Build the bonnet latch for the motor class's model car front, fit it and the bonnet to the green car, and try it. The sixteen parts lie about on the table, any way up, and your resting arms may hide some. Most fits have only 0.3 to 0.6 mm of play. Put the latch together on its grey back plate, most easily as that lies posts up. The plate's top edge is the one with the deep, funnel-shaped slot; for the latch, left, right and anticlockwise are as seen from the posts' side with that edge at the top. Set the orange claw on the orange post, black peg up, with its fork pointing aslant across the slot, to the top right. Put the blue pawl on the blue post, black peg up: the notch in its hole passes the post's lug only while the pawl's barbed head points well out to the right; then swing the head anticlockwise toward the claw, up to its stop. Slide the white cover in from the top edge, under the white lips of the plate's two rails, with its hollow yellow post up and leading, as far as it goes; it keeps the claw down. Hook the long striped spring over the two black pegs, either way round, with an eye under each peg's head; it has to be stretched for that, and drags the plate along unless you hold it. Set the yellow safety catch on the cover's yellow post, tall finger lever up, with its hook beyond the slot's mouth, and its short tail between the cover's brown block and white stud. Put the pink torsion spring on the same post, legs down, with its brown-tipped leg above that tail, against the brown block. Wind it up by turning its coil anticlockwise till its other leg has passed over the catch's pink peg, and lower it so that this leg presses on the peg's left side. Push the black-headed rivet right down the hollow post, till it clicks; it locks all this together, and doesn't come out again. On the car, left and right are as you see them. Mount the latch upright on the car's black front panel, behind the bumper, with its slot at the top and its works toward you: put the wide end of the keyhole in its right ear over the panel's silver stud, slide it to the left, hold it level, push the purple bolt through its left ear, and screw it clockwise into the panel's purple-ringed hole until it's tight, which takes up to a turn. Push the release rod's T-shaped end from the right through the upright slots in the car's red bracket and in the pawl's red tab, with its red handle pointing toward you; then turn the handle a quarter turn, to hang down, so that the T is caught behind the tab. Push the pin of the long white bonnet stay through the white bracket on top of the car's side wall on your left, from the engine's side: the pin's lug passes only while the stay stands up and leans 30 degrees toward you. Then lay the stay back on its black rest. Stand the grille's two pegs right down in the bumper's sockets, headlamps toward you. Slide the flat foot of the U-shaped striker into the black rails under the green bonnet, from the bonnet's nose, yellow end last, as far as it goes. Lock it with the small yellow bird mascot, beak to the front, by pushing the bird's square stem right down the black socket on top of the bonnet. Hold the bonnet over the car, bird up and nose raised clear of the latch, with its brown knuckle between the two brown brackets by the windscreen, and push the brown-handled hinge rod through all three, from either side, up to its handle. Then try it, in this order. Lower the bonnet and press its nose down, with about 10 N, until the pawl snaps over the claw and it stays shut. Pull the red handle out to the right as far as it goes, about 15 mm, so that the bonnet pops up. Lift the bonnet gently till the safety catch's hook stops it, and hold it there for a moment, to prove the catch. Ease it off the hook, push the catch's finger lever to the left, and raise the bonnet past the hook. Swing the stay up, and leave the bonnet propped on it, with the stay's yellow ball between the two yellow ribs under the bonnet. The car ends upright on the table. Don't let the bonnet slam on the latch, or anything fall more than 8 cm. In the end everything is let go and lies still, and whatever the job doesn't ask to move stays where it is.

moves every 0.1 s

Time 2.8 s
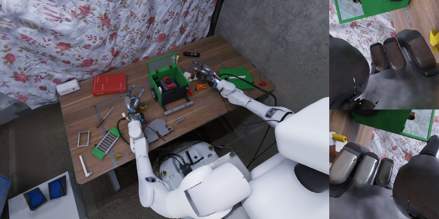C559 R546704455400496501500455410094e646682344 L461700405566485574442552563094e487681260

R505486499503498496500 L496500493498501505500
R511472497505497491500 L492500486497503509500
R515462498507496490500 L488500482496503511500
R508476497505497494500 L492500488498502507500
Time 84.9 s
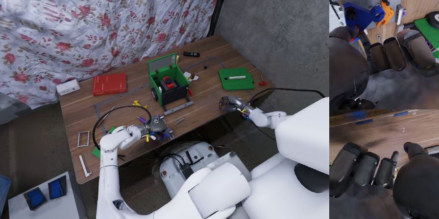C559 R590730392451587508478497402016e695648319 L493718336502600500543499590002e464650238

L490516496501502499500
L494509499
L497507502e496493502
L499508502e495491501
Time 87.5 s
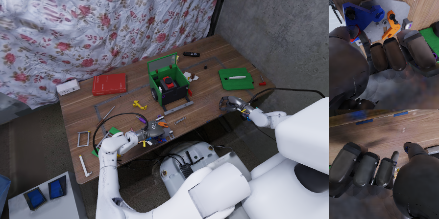C559 R590730392451587508478497402016e695648319 L490728334503600501544498590002e463650239

hold
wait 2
L499501500503503499500
L499502499506506497500
L499502500504504498500
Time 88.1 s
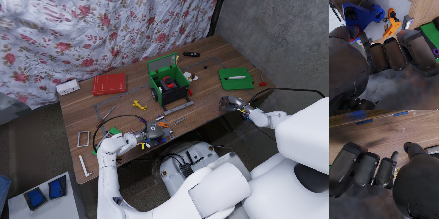C559 R590730392451587508478497402016e695648319 L490729334505600505549493587002e463651240

L498501502e497495502
L499500501e496492501
L499502498
L502502499
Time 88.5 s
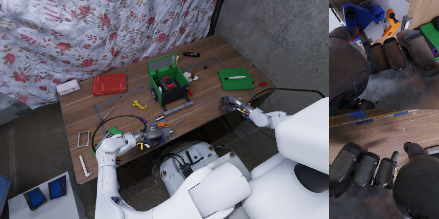C559 R590730392451587508478497402016e695648319 L489729334505600506549492587002e463650240

L502502500
L501503500
L501503500
L501503500
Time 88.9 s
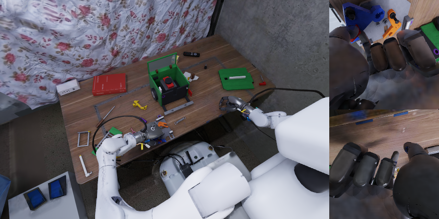C559 R590730392451587508478497402016e695648319 L489730334505600506549492587002e463650241

L500503501e498497501
L500503501e498496501
hold
hold
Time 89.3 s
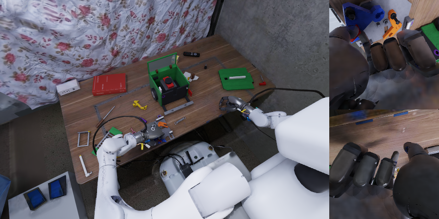C559 R590730392451587508478497402016e695648319 L489731334505600506549492587002e462649241

hold
hold
L500503500
L500506500
L500508500
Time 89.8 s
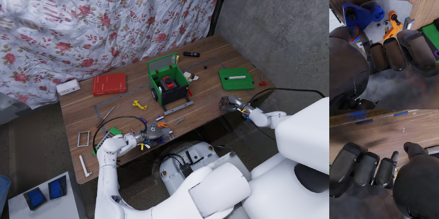C559 R590730392451587508478497402016e695648319 L489732334505600506549492587002e462650241

L501508500
L501505500
L501502500
hold
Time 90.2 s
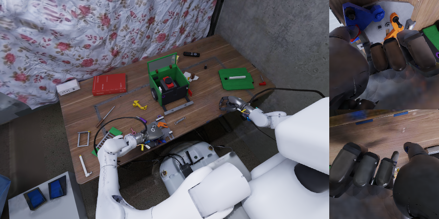C559 R590730392451587508478497402016e695648319 L489733334505600506549492587002e463651241

hold
L503500503500492499500
L506500505500485499500
L507501501500484500500
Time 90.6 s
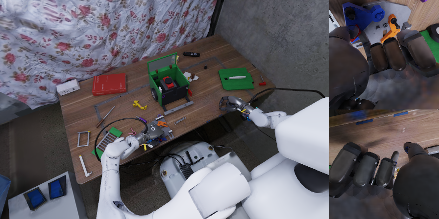C559 R590730392451587508478497402016e695648319 L490733337505600508536491593002e464650236

L507502500499484500500
L507501500499483500500e516505471
L507501501500483500500e520510471
L507501502500483499500
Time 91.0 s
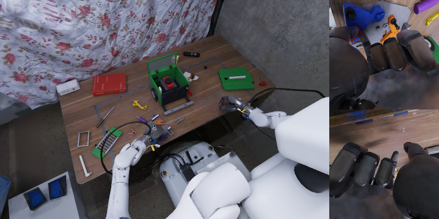C559 R590730392451587508478497402016e695648319 L492733338502600508516491598002e469651226

L506501503500483499500
L506501504500483499500
L506501504499483499500
L505500504499483500500
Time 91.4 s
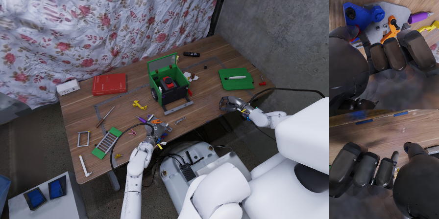C559 R590730392451587508478497402016e695648319 L493733341500600508488492599002e478656217

L505500505500483500500
L505499503501491499500
L506500503500491499500
L502500506500486500500
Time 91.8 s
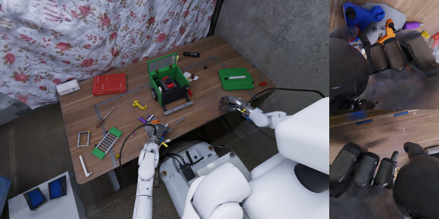C559 R590730392451587508478497402016e695648319 L493734343498600508470492595002e485661213

L506499504501490499500
L506499504501490499500
L502500506500486499500
L505499505500491499500
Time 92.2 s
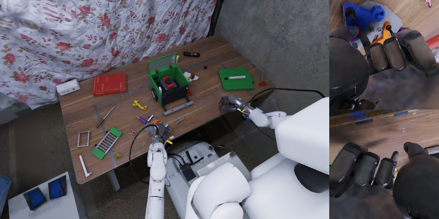C559 R590730392451587508478497402016e695648319 L494734345497600508454492589002e492666212

L505499503
L502499501
hold
hold
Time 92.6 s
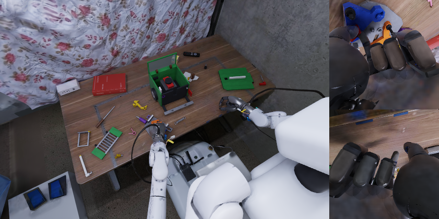C559 R590730392451587508478497402017e695648319 L494734345497600508454492588002e494668213

L500499504500492499500
L499499507500484499500
L502499509501482499500
L504499509501482499500
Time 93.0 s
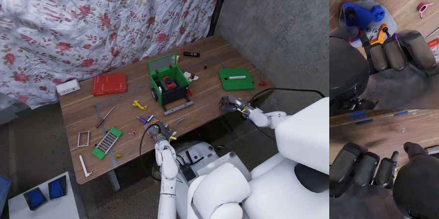C559 R590730392451587508478497402017e695648319 L492734347495600507436492576002e503674215

L504499509501483499500
L503499510501484499500
L502500508500489499500
L502500507500489499500
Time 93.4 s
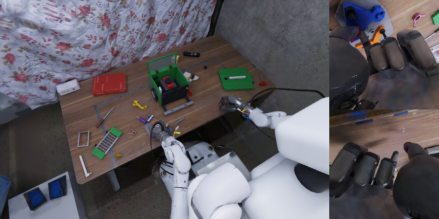C559 R590730392451587508478497402017e695648319 L493734349494600506423492563002e513681220

L499499507501486500500
L501500507501490499500
L502500504500496499500
hold
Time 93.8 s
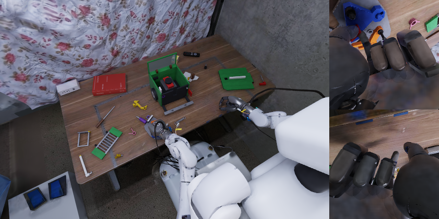C559 R590730392451587508478497402017e695649319 L492733351494600505415492552002e520685225

hold
hold
hold
R494500514501502501500 L500500501500500500516
R487499527501504502500 L500500501500500500516
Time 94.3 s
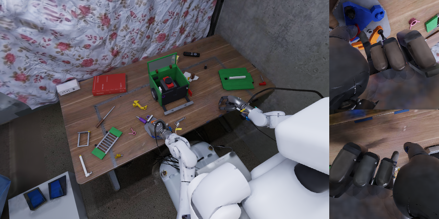C559 R589730395451586509476497403017e694651320 L492733351494600506415492551008e520685226

R484497534502505503500 L500500500500500500509
R482495535502505503507
R482496535502505503507
R482495535502505503500
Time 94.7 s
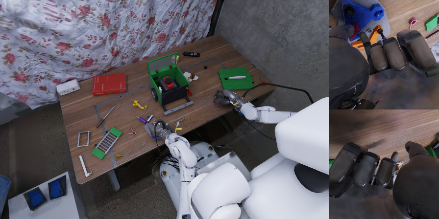C559 R583729408448584515470498405022e687661324 L492733352494600506415492551013e520685226

R483496535502505503505 L502491499
R482496536502505503505 L502481498500501500500
R483496535502504502500 L502477500501502501500
R483495535502504502505 L502483500499507503500
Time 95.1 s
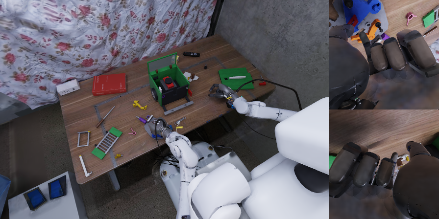C559 R578729419447583519464499407026e680669328 L493727351494600506415492552013e519685225

R483495536502505503500 L503487501498511504500
R483496534502505503500 L501488501498511505500
R483496534502505503500 L500491501499511505507
R483496535502505503500 L501495502498512505507
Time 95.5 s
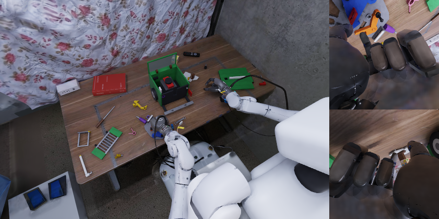C559 R571728434445580525457499410030e668676334 L495723352489599505426488567017e510682223

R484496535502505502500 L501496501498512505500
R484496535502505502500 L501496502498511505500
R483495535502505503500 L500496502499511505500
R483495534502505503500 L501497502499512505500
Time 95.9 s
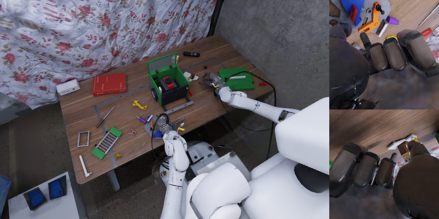C559 R566728445445578530451499413030e658680339 L496722353484599505438486577019e503679222

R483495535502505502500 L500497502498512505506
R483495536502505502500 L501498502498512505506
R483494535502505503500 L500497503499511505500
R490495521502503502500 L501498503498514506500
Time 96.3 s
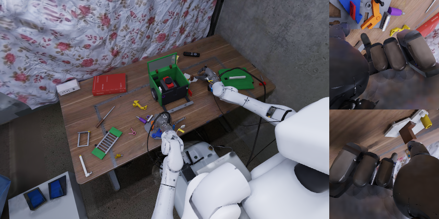C559 R559727459445575536445499417030e646681346 L498722353478597506455485588023e494674222

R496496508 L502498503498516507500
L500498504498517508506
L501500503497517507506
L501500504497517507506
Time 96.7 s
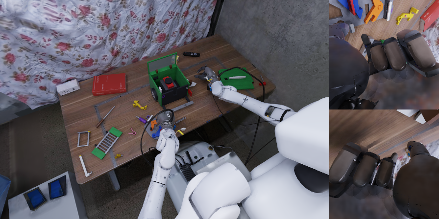C559 R559726460445575537445500417030e644681346 L501722354471595508479485597029e484668224

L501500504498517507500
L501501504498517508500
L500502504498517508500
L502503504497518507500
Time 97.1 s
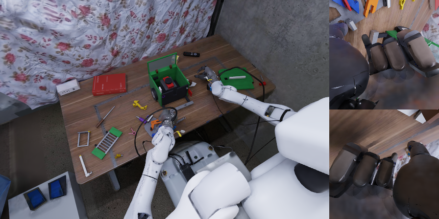C559 R559726460445575537445500417030e644681347 L502723356464592514505487599031e475662229

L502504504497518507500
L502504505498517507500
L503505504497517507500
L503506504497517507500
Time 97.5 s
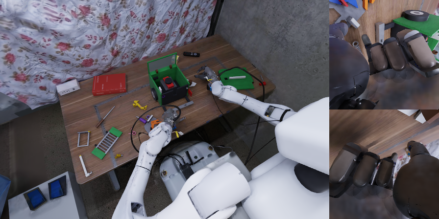C559 R559726460445575537445500417030e644681347 L504725357460590519531493595031e469659236

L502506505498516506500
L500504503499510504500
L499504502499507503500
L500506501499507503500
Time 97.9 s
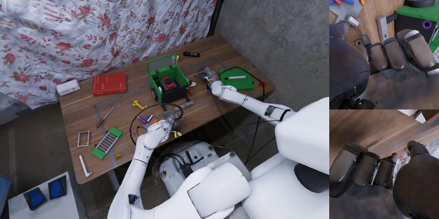C559 R559726460445575537445500417030e644681347 L505727358459588524544496590031e467659242

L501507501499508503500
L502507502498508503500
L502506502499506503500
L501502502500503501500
